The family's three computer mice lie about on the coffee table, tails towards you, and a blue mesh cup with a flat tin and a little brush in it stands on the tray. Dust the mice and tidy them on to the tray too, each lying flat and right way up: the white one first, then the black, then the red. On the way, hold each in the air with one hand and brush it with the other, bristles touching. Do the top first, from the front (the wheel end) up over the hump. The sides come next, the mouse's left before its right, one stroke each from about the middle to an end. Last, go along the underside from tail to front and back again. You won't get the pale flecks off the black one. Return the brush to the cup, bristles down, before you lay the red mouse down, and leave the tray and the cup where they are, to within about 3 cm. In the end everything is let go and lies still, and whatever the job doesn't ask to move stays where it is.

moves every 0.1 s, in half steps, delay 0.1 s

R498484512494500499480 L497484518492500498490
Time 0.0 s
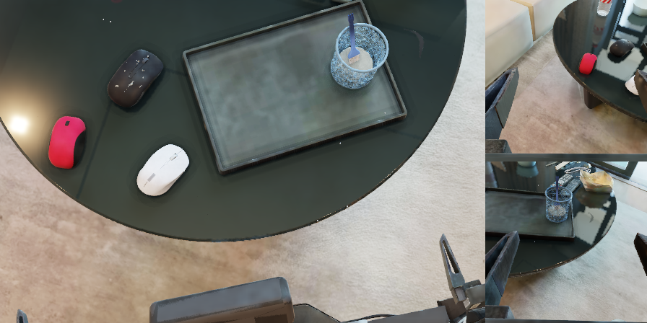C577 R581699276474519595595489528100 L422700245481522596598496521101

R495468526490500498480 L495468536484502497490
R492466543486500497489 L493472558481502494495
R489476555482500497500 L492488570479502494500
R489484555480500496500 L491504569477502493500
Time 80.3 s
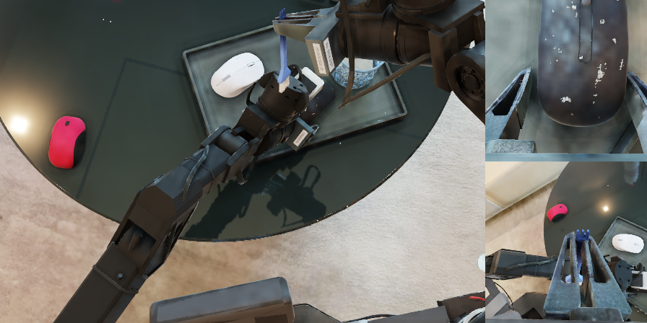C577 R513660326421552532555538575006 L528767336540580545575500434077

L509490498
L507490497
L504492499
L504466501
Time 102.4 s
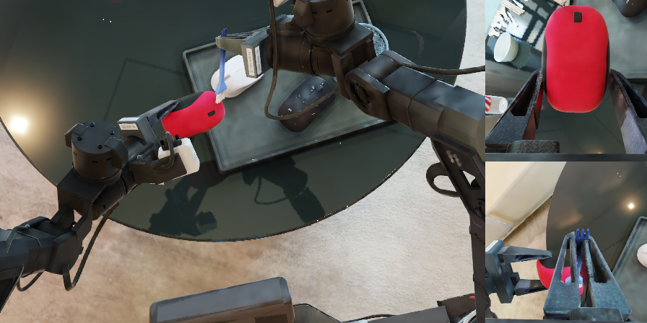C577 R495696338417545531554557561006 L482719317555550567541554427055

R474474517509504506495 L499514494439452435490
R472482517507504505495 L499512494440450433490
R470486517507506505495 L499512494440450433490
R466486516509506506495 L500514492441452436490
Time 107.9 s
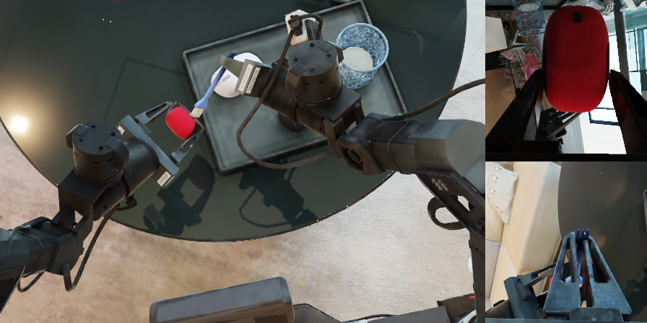C577 R497705334428541556558580516006 L482719317555549568430482569055

R485490493 L497512493
R487488493503498505495 L499510494
R491486496 L500506498
R492484498
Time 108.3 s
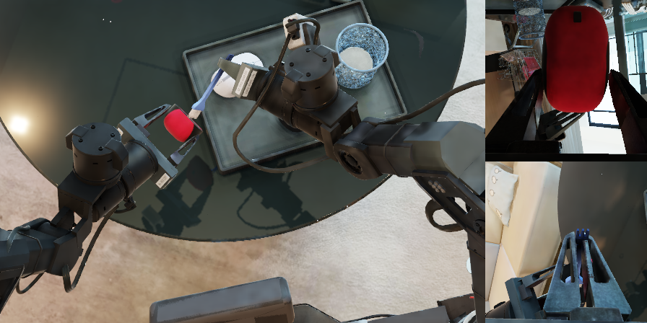C577 R496705333429541557558580516006 L481720316554550567430482569055

R492484498501498504495
R492484498501498504495
R492484498503498505495
R492486498
R493490497
R494494497
R494496497
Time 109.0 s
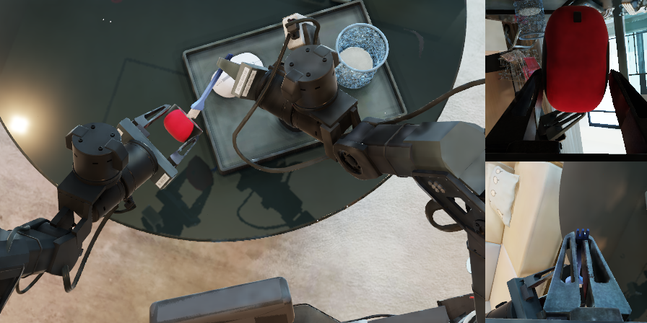C577 R496705333428540557558580516006 L481721316554550567430482569055

R494496497
R494496497
R496498497
R496498497
R496498497
R500502500
R504506503
R503516505
R504524509
R506536509
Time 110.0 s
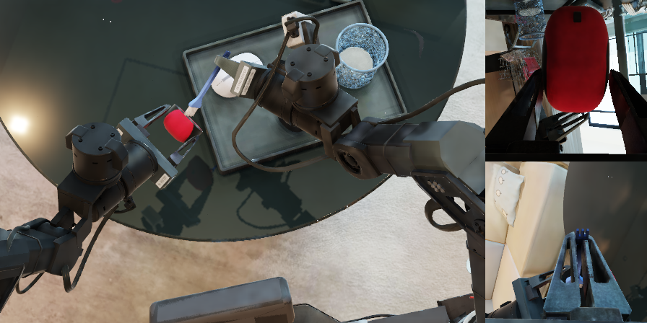C577 R495704334427537557555581518006 L481721316554551567430483569055

R508544512 L502496500
R510546512 L502494500
R512552512495502495495 L502492500
R514552511495502495495 L502490502
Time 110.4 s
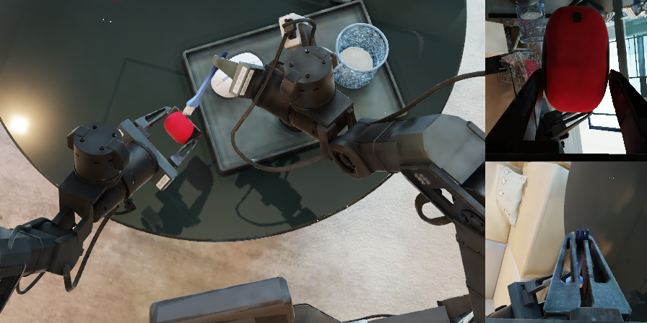C577 R494708335425535557554582520006 L481722315554552567430483570055

R516552511495502495495 L502492502
R516552511495504493495 L502492502
R514550511497504493495 L502492502
R515540509497502493495 L500494502
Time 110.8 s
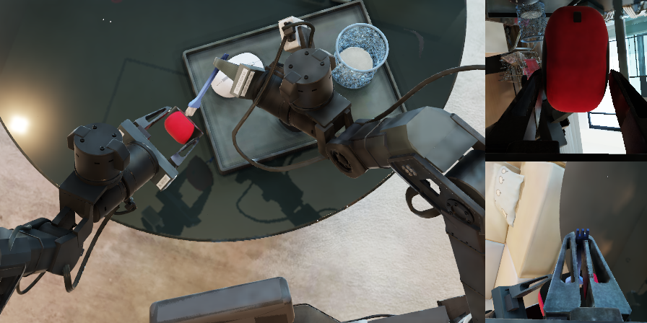C577 R494713337425535557553582519006 L481722315554552567430483570055

R515538507495502495495 L500494502
R513536507495502495495 L500496502
R513538507497504493495
R513534505497502493495
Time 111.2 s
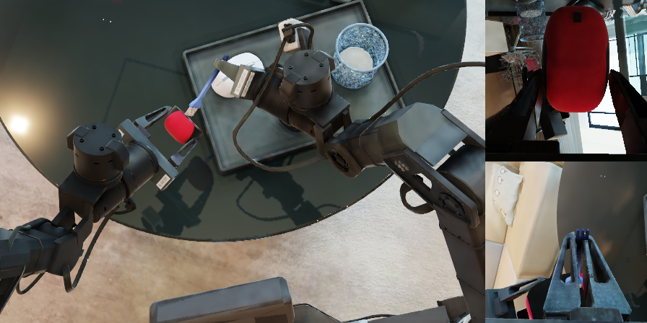C577 R494716338425535557553582519006 L482721315554551567430483570055

R512534502495502493495
R511536504495502495495
R509538504495502495495
R512536502495502493495
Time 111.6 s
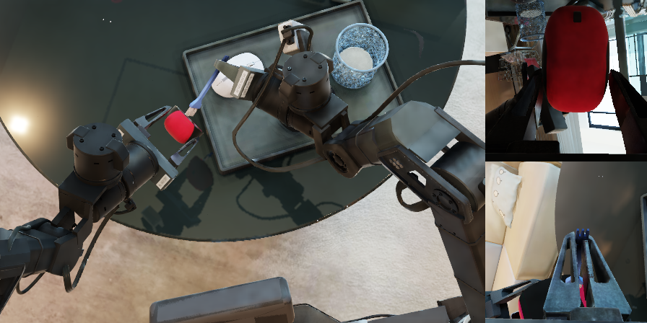C577 R494718338425535557553582519006 L482721316554551567430483570055

R512528500497502493495
R512522500497502495495
R512522500495502495495
R512522502495502493495
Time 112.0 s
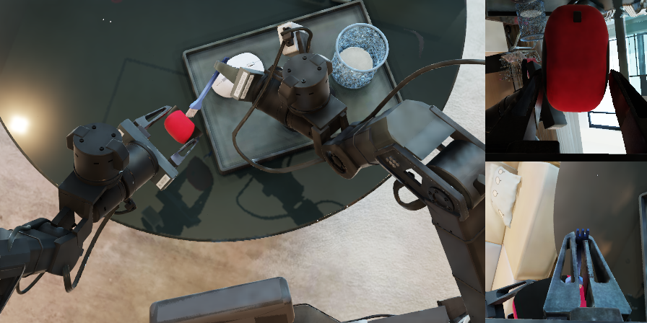C577 R494720338425535557553582519006 L482721316554551567430483570055

R512522502495502493495
R508514502
R507512503
R507510503
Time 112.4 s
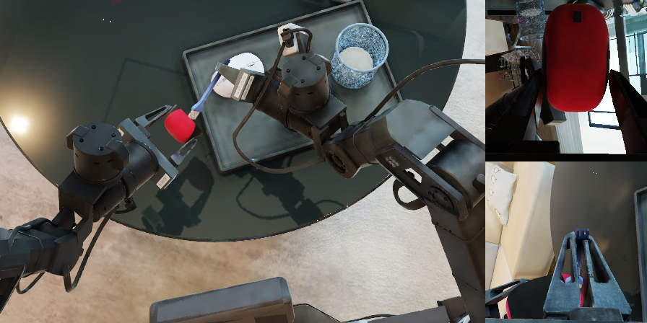C577 R495721338426537556555582518006 L482721316554551567430483570055

R506506503
R504500503 L498504498
R504500503 L498504498
R504498503 L498504498
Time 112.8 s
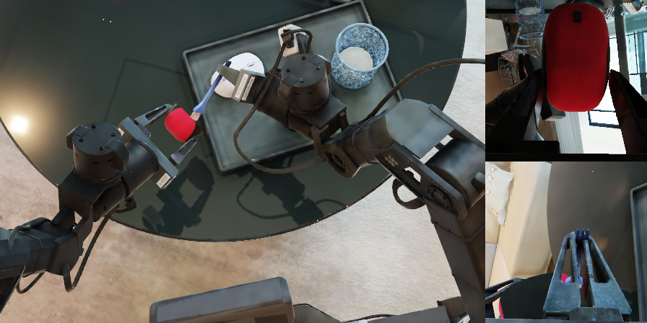C577 R495723338427539556556581517006 L482721316554550567430483569055

R502498502 L498504498
R502496502 L498504498
R502496502 L498504498
R502496502 L498504498
R502496502
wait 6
R496502497
R493504495
R495496495
R497488495
R497480493
R497474493
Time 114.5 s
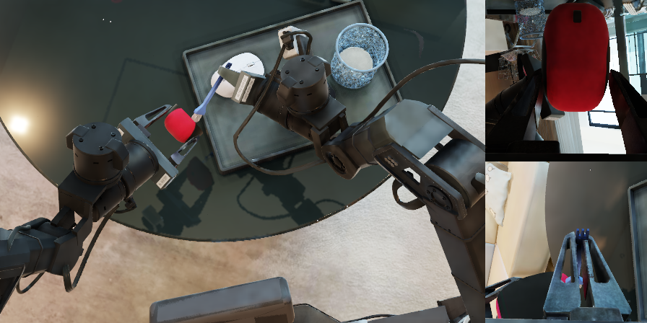C577 R495723337427540556557581516006 L482721316554550567430483570055

R495466493
R496466491
R496462491
R495460493
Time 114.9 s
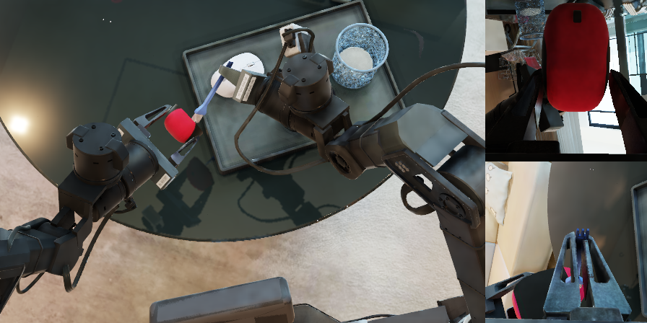C577 R496719336428541556557580516006 L482721316554551567430483570055

R495456493
R498456491
R498456491
R496456491
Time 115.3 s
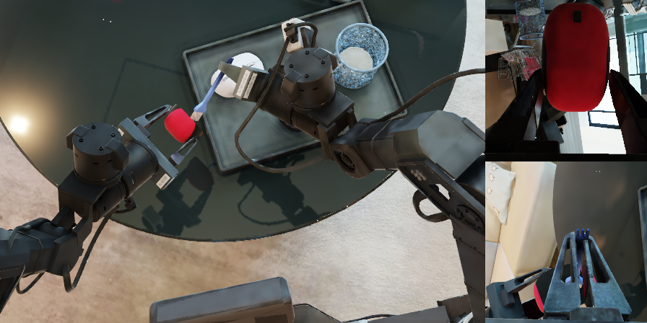C577 R496712335428541556557580516006 L482721316554550567430483570055

R495460493
R495460493
R509468506
R521474518
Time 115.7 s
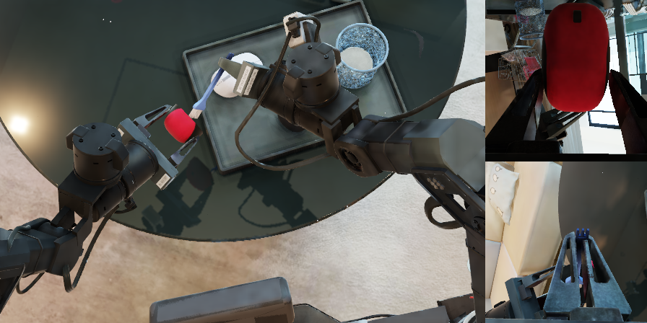C577 R496705334427540555557580516006 L482721316554550567430483570055

R533470539
R543462553
R553452531505502497495 L502500500518518522490
R562452504507500493495 L502500500538534546490
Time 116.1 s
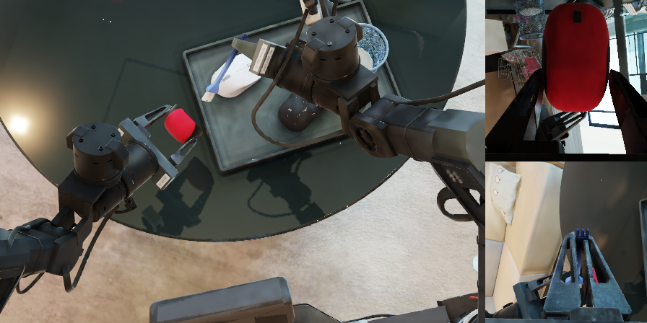C577 R503700340427541555558580516005 L482721316554550567433478571055

R551458490507500495495 L500500500533530541490
R560472495509500483495 L500498500538536546490
R569482499512496472495 L502500500551546561490
R575498515512496470495 L502498502555548564490
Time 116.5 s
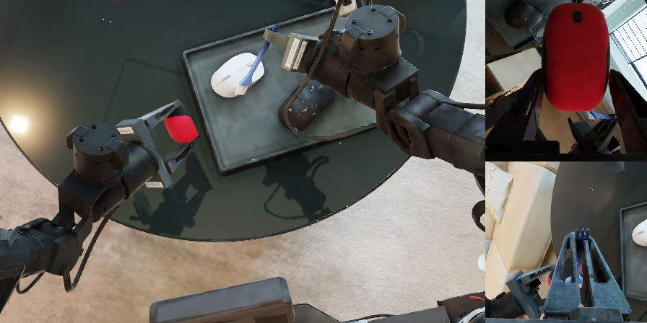C577 R514694339431545556565572523006 L482721316555551567470438572055

R570506526516496471495 L502498500555550564490
R565522533516498471495 L500500500552550565490
R558532536514498470495 L500500500552548565490
R536524523505500483495 L500500500530526536490
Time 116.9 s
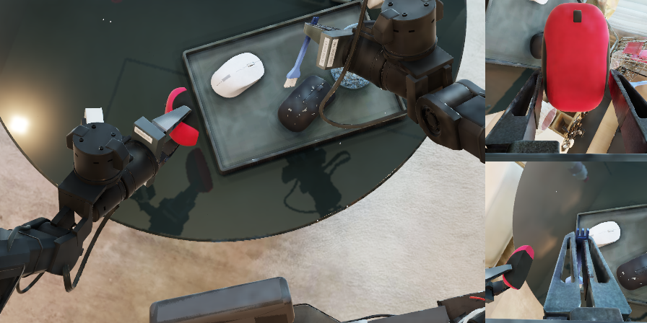C577 R527696343439552559578553534005 L482721316555550566532414539055

R536526525505500483495 L502498500530526534490
R544532533513496474495 L502498500548544556490
R536522525507500483495 L500500500530528536490
R538528526506500481495 L500500500530526536490
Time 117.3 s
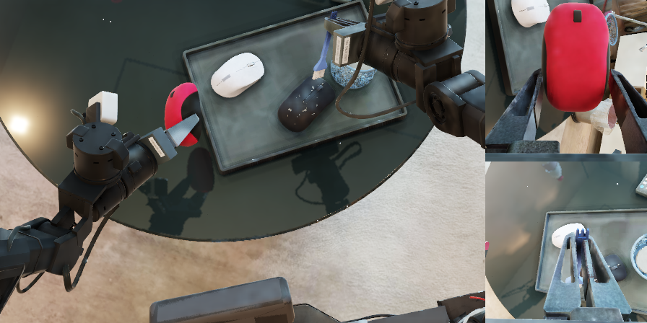C577 R534702348446557561584538538005 L482721316555550566564423505055

R546532534514496472495 L500500500548542558490
R538522526507500483495 L500498500530528536490
R532524523505500485495 L502498500525524529490
R534524523510498482495 L502498500535532541490
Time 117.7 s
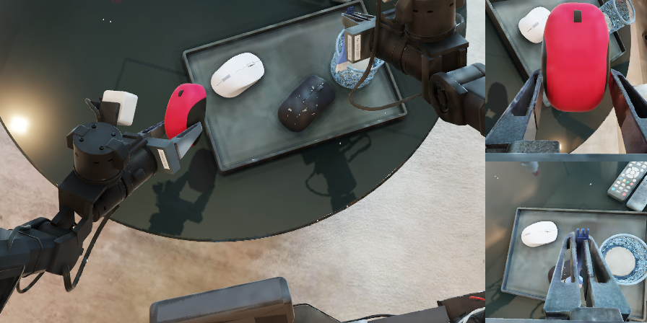C577 R541707352453561564587523542005 L482721316555551566581449471055

R536522525510500482495 L502496502533530539490
R523516517504500489495 L500496502519516520490
R518514512503500493495 L500498502505504505490
R520512514504500491495
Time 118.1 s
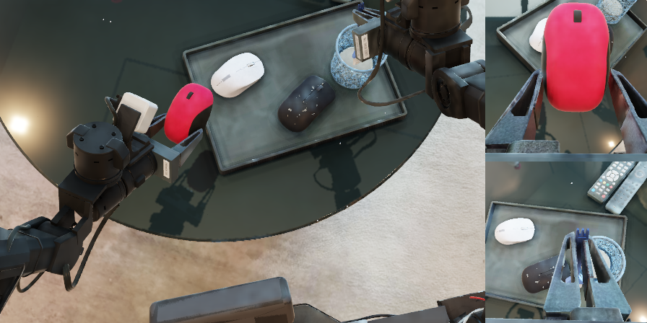C577 R546711356458562566589512545005 L482721316555551566583473451055

R520512514504500491495
R518512512503500493495
R516508511503502493495
R516508511503502493495
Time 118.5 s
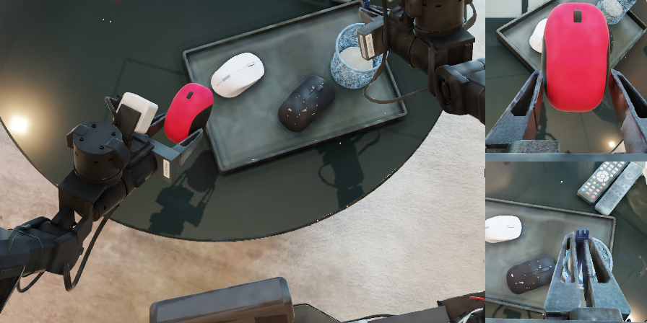C577 R549713358461563568589505546005 L482721316555551566583474451055

R514508511503500493495
R516508511503500493495
R511504508
R505502505
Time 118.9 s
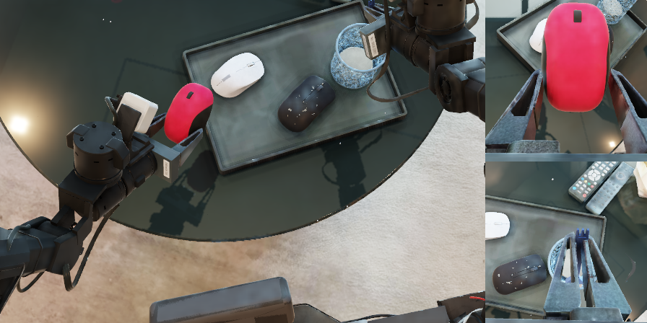C577 R551714359464563568588500547005 L482721316555551566583474451055

R504500503
R504500503
R504498503
R504498503
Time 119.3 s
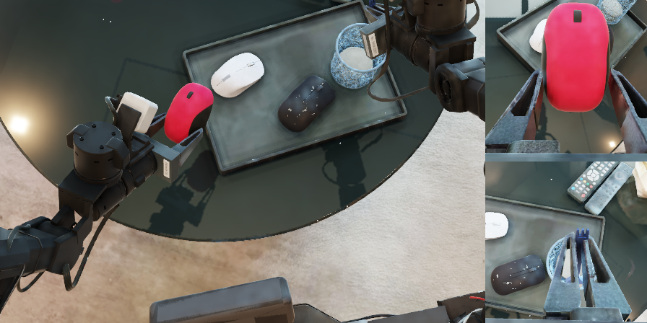C577 R551715359464563569588500547005 L482721316555551566583474451055

R504498503
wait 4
R497506506 L508508502498492502490
R493512513 L515518505495486505490
R490520520 L529530506490480508490
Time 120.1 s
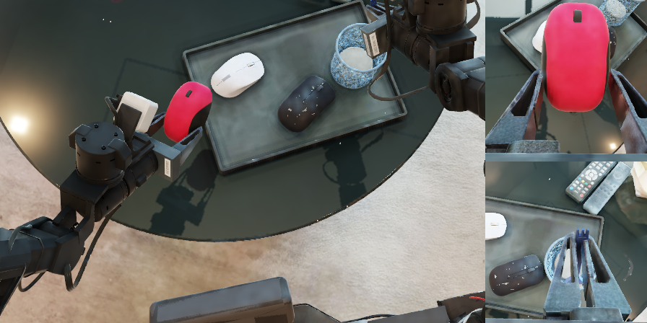C577 R552715360465563569589499546005 L482721317552552568585475454055

R485522524 L535542507486474511490
R483528523 L542544506486472511490
R484532521 L543542508486472511490
R485536513 L541540508486474511490
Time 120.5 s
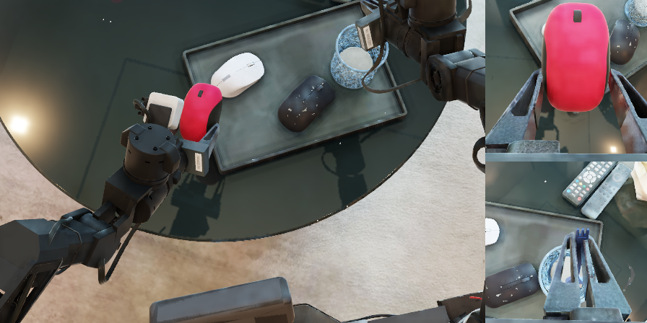C577 R551720365465563569589499546005 L487729318533562571594478475055

R486538508 L541540510488474512490
R489540502 L541540510488472512490
R490542498 L541542508488472512490
R493544495 L541540510487472514490
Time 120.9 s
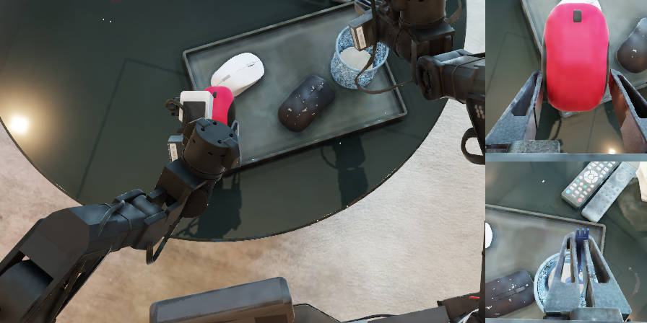C577 R550726367465563570589498546005 L494736320512570570599485498055

R493544495 L540540512487472514490
R493542495 L540540512488472512490
R493540495 L537538511490474510490
R493528497 L527526507494484509490
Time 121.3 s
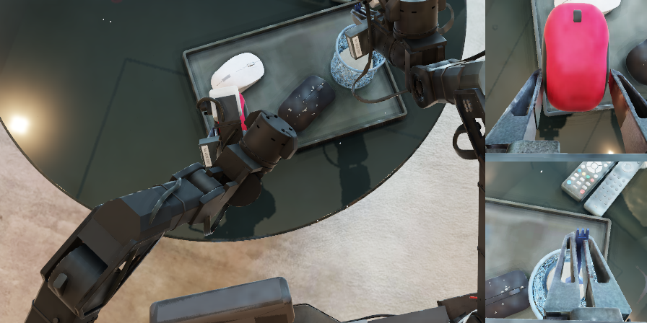C577 R550734367465563570589498546005 L500745322491577563598495520055

R493520497 L519522506497492506490
R493514497 L513520505498494502490
R493512497 L509522504
R493512497 L508520502500496502490
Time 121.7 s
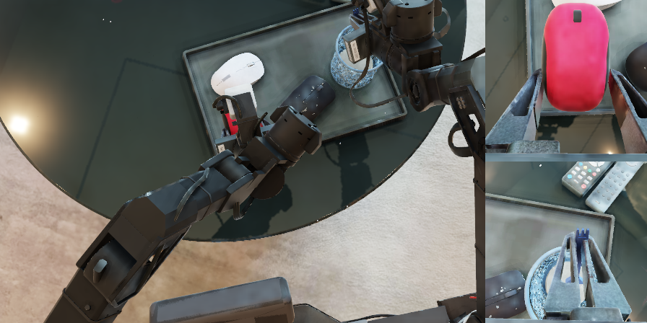C577 R550738367465563570589498546005 L504749323485579560597498526055

R493510497 L506520499499496504490
R493510497 L508516500499496504490
R493510497 L506516499
R493510497 L506516501500496502490
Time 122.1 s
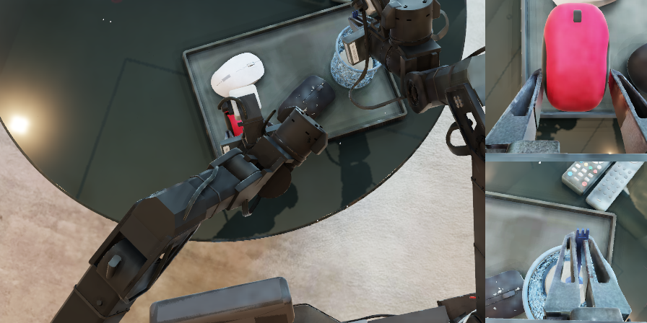C577 R550739367465563570589498546005 L505752323483579559596500528055

R493506497 L504512501
R493504497 L504506501
R493502497 L500504498
R493502497 L500500498
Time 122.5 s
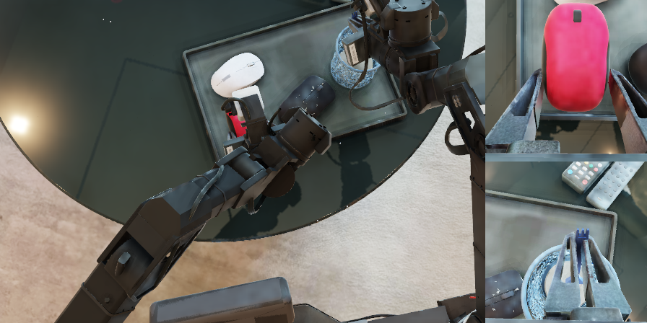C577 R550740367465563569589498546005 L506754324481579558595500530055

R493500497
R493500497
R494500497
hold
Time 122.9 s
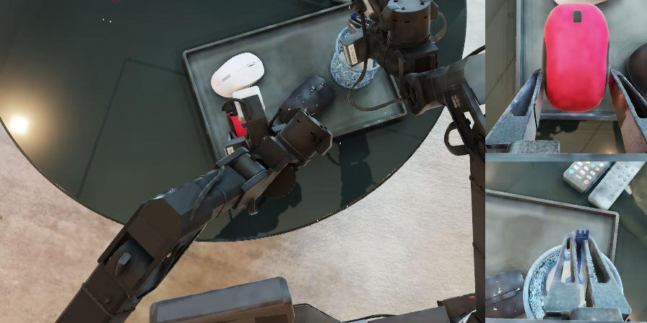C577 R549741367465563569589499546005 L506754324481579559595500530055

hold
hold
R498500500500500500530
R500500500500500500530
R500500500500500500521
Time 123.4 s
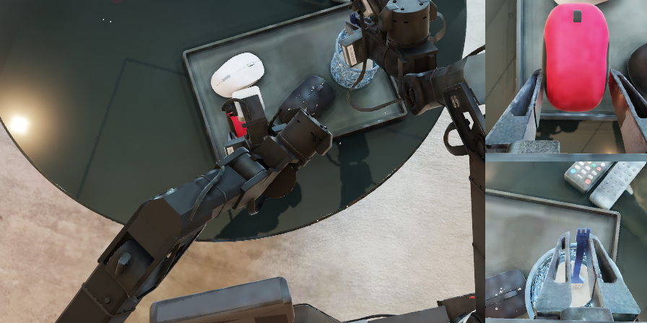C577 R549741367465563569589499546022 L506754324481579559595500530055

hold
hold
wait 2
R506482491
R509464483
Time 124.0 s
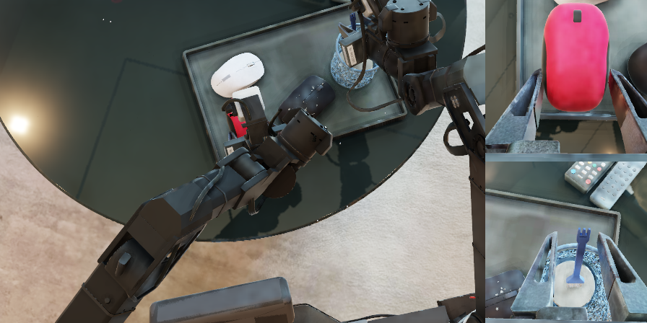C577 R549741367465563569589499546034 L506754324481579559595500530055

R512452480 L500526502
R511450484 L501546504
R511462484 L500556502
R511472486 L496550501
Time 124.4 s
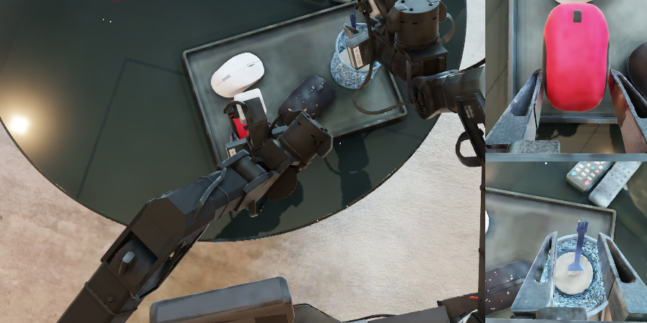C577 R550733363465563569589499546034 L507759324482579559595500530055

R512478488 L495536505498502502490
R511484494 L497522507
R509484494 L499510506
R507486493 L499502506
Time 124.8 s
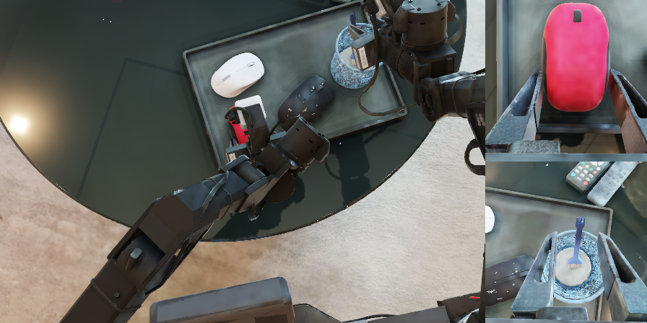C577 R551729361465563569589499546034 L506765324481579558596502529055

R509484494 L499502504
R509486494 L499502504
R509486494 L497502504
R507486495 L497502504
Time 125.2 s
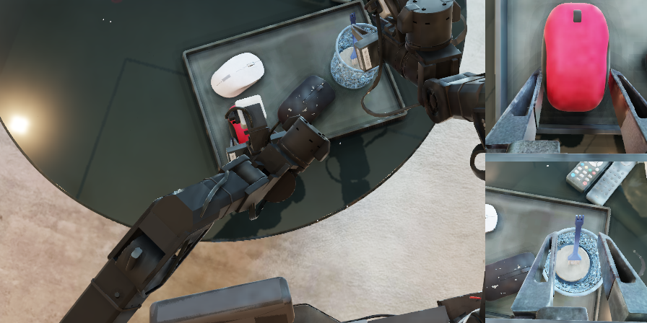C577 R552727359465563569589499546034 L506765324481579558596501529055

R507492497
R506496499
R506500501
R506500501
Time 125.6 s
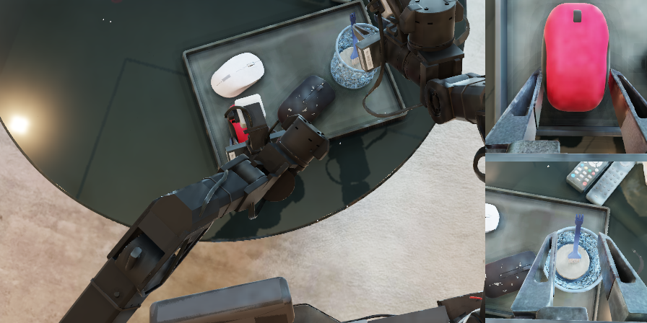C577 R552725359465563569589499546034 L506765324481579559596501529055

R506500501
R506500501
hold
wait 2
L500500500500500500518
